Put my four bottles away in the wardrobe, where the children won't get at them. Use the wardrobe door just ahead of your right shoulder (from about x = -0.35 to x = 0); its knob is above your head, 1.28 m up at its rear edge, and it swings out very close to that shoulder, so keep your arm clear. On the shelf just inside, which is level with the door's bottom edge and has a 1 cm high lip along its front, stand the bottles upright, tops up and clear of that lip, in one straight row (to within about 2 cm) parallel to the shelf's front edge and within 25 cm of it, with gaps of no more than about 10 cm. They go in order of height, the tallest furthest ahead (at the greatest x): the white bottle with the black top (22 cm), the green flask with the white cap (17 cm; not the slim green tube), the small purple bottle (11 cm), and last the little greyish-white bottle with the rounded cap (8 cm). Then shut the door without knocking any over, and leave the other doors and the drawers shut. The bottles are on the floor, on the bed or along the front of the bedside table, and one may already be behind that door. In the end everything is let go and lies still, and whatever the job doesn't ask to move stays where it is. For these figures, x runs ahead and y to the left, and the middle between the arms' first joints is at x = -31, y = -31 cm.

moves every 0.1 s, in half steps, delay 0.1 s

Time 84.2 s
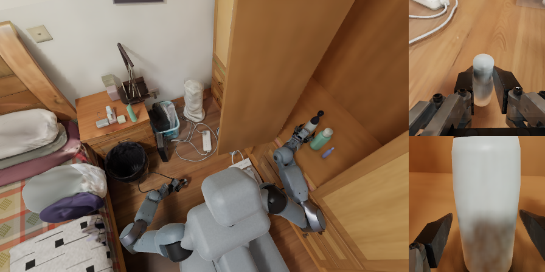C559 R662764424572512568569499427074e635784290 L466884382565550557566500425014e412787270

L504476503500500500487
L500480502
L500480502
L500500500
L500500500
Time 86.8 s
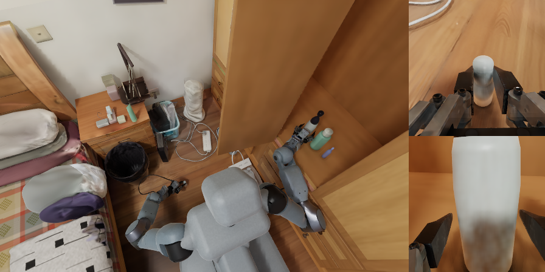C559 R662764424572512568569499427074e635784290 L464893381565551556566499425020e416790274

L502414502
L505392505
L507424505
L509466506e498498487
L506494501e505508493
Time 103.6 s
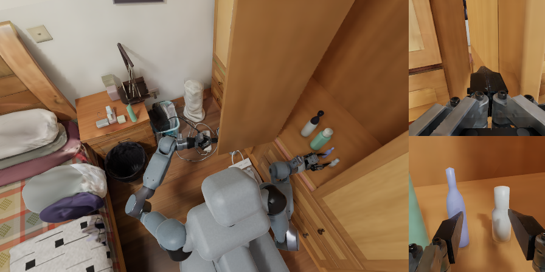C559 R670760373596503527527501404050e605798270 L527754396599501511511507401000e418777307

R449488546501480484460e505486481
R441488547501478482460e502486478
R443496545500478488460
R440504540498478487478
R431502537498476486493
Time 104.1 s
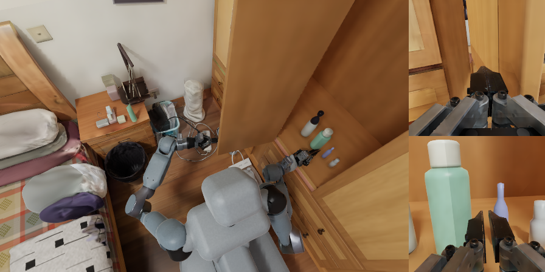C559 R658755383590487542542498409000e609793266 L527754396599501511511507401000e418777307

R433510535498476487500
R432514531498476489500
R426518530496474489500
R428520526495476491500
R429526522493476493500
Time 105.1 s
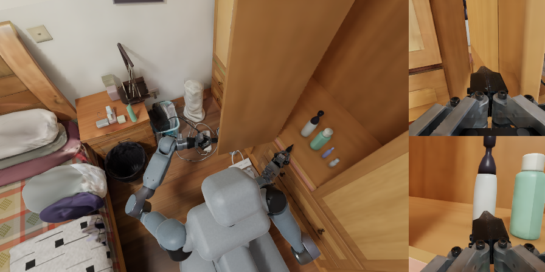C559 R625762393564476573572485432000e618780257 L527754396599501511511507401000e418777307

R437548509490480496500
R437554509490480498500
R440556506490482498500
R442558504488482498500
R442562504488482500500
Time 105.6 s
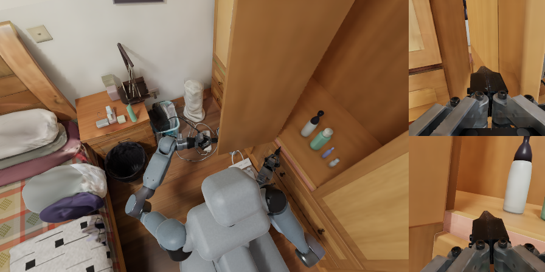C559 R612771395552479583580479444000e621776256 L527754396599501511511507401000e418777307

R447560503488484500500
R447562503488484500500e516494511
R447564503488484500500e518496515
R449562501490486500500
R449562499490486500500
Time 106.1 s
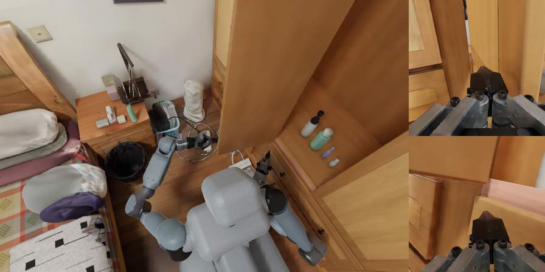C559 R599787396540487591587474458000e624775257 L527754396599501511511507401000e418777307

R447566499488486500500
R451562500488486500500
R451562500488486500500
R450562497490486500500
R452558498490488500500
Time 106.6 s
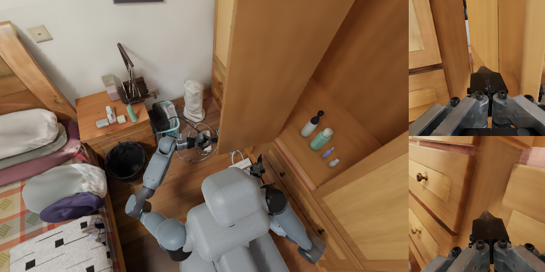C559 R588801396530495595590470470000e625777259 L527754396599501511511507401000e418777307

R468540498492492501500
R474532498494494501500
R472534497494492501500
R472534497494492501500
R476526496496494501500
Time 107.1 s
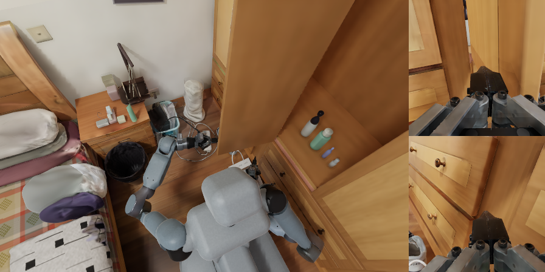C559 R583808396526499597592468476000e624779261 L527754396599501511511507401000e418777307

R478522496496496501500
R480520497
R482518497496496501500
R483518495496494501500
R483518495496494499500
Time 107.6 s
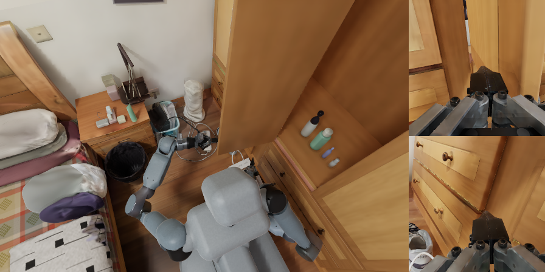C559 R580812396523501597592468478000e624780261 L527754396599501511511507401000e418777307

R485518495
R487512496
R489508496
R490506496
R490506496
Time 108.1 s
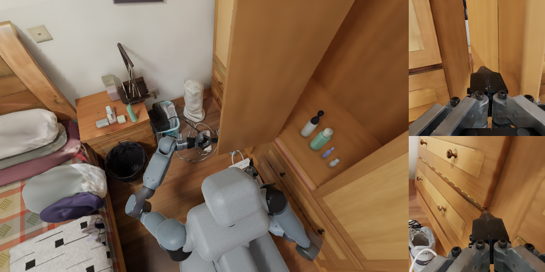C559 R579814396522502598592467480000e624780262 L527754396599501511511507401000e418777307

R490506496
R490506496
R494504497
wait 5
L515500474500504500500
L531500449498508500500
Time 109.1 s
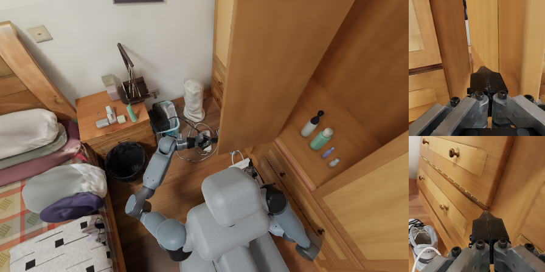C559 R578814396521503598593467481000e624780262 L528754394600501510510507401000e417777306

L535502441498508500500
L532502432498510500500
L531502426496510499500
L524502433498510500500
L528502434498510500500
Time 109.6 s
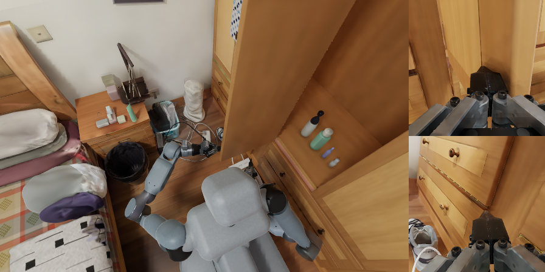C559 R578815395521503598593467481000e624780262 L536754379600501502502505400000e417780302

L534500433498510500500
L534502435498508500500
L538502435498508500500e513522484
L539502438496510499500e516524489
L540496442498510498500
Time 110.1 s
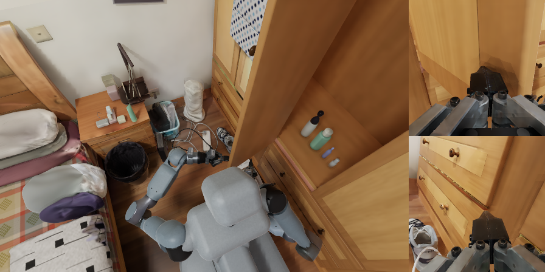C559 R578815395521503598593467481000e624780262 L544754363600501495495503400000e418783298

L544498443498508498500
L548500443498508500500
L548502443498508500500
L552500446498508498500
L555500451496508497500
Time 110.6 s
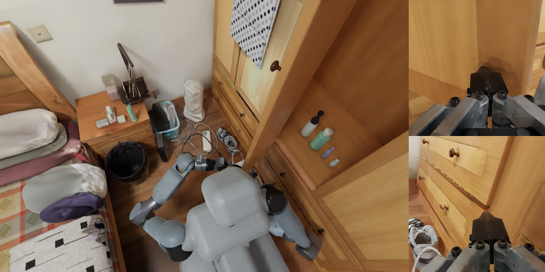C559 R578815395521503598593467481000e624780262 L555754352599500489489502401000e422787298

L553500452496508497500
L557500455498506498500
L560502458498504498500
L558500457498506498500
L559500462498506498500
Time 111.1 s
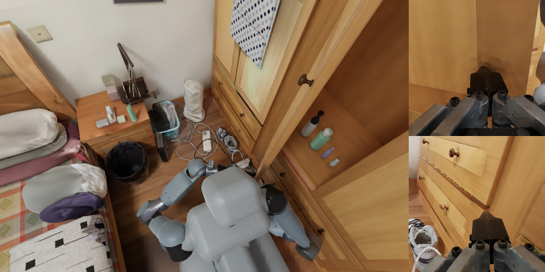C559 R578815395521503598593467481000e624780262 L569754341599498485485501401000e430792301

L565500467
L562502468496504497500e528502525
R507470493506506499500 L560502472e525496529
R515442486511510496500 L558506480
R515430482513512494500e500490490 L560502482
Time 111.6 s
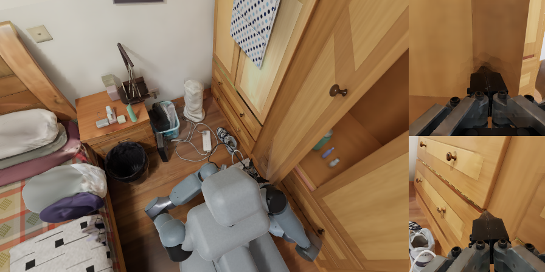C559 R580809394524498597591466477000e623779261 L586753333598495482482500402000e439794307

R513452486509508497500 L541502487
R511452486509506497500 L544504489498502498500e520492526
R518438481511510494500 L556506493e527490531
R518432479513514494500 L565508489498500500500
R513456486509508497500 L542506493
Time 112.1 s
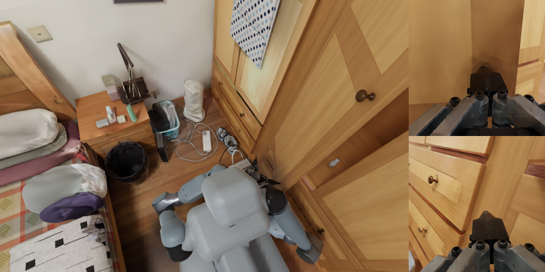C559 R584794390533487594587465465000e623778258 L599753330598494482482500402000e445793312

R515458486508508499500 L494498511e485484514
R523442482511512496500 L458490529e454474510
R526430478513516496500 L445490539502496500500
R518454487509510497500e481498479 L463490524
R524458488509510497500e481496479 L463490524502496498500
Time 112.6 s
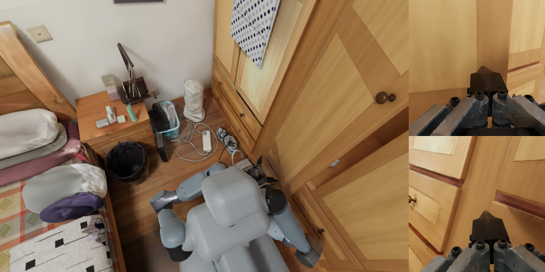C559 R587782386540479589583466455000e620777255 L593751335598493483482499402000e442790314

R542446483511516494500 L453484526e453474500
R548434482513518494500 L443482535e447470499
R532456489509512495500 L464490522
R536468492507512495500 L461488524502496500540
R548468492507514495500 L446484529500496498540
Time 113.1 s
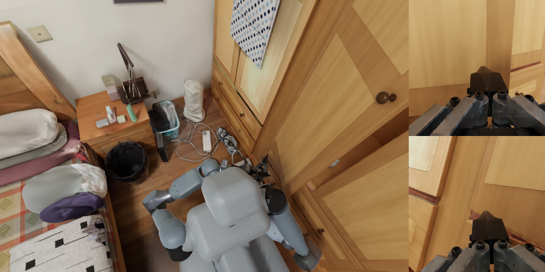C559 R595771382548471583576467444000e617776251 L583748340598492484483500401008e433786313

R550466492507514495500 L441482536500494498540
R552476495505512495500e490494486 L443482535502494500540e455474488
R553486497505512495500e490494486 L439480534502496500540e455472488
R549490496505512493500 L442482533502496500540
R549492500503510492500 L441482536502494500533
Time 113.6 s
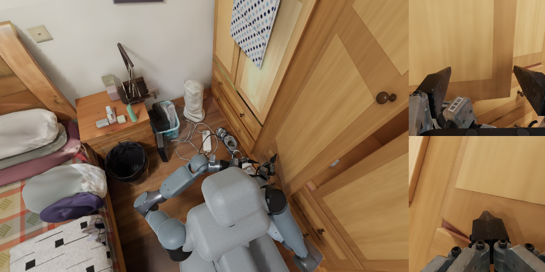C559 R605767382553466578570467437000e616774249 L569743347599492486486500401074e425782310

R559494502503510494500 L439480538502494498520
R560494502503510494500 L441482536500494498509
R554494503501508492500 L468492523
R546492506501506492500e499496496 L490498510
R499502494501500494500e488498488 L497500504
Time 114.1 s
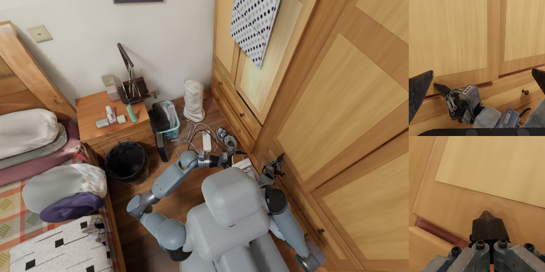C559 R616767383556463574565464433000e618773249 L558740353599491490490501401101e419779306

R463514479498496498500 L497500504
R449526479496494501500
R470518487
R475514490498496502540
R474510487498496500540
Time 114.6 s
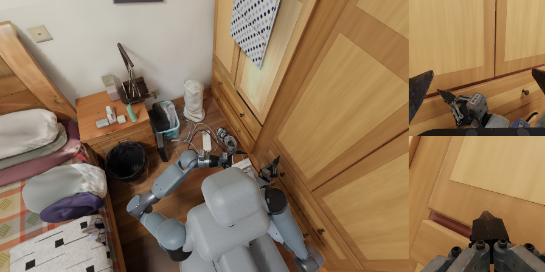C559 R608770379552463577567462436007e616772247 L558739354599491490490501401101e419779306

R476514488498498502540
R479512490498498502533
R483508491498498500520
R487506492498498500511
R489508494
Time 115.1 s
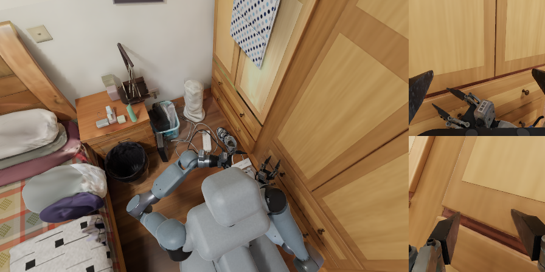C559 R602772377550464579569461439059e615772246 L558739354599491490490501401101e418778306

R489506494
R489506494
R490504496500498500500
R496502497
hold
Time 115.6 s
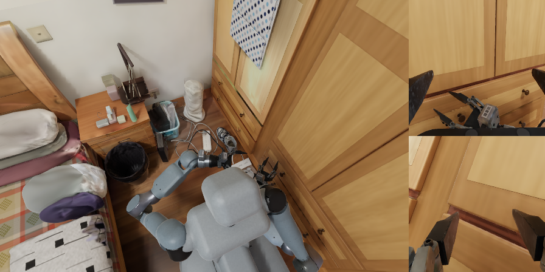C559 R600774376549465579569461439060e614772245 L558739354599491490490501401101e418778306

hold
hold
hold
hold
hold
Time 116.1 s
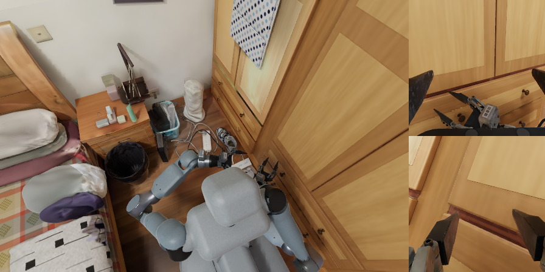C559 R600774376549465580569461440060e614771245 L558739354599491490490501401101e418778306

hold
hold
hold
hold
hold
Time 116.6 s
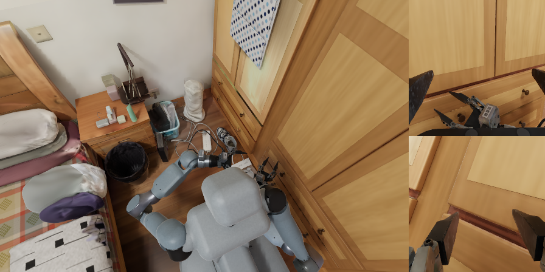C559 R600774376549465580569461440060e614771245 L558739354599491490490501401101e418778306

hold
hold
hold
